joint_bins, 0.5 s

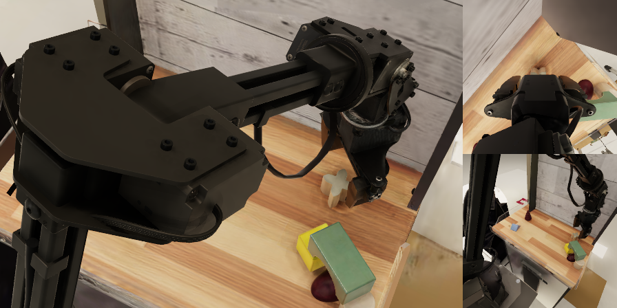R joints -17 24 9 2 56 28, 346 -100 55, 1 0 -100, -73 -69 -1, 51. Camera 11 -144 601, 47 23 -85, 44 -90 0

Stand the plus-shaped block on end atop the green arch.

128 130 128 127 126 123 253
